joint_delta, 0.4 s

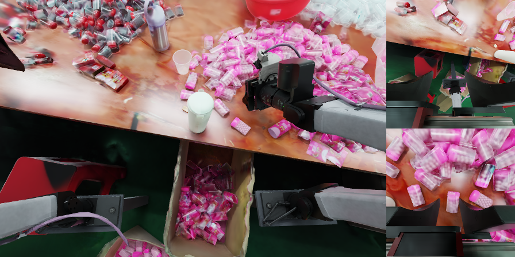R joints 14 87 36 9 -3 -4, 352 -217 45, 70 24 -67, 33 -94 0, 52. L joints 10 85 110 -87 6 10, 276 356 310, 48 -2 -88, -3 -100 1, 87. Camera 52 1 558, 34 -2 -94, -3 -100 1

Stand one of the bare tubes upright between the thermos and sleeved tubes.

R501531623311533539501
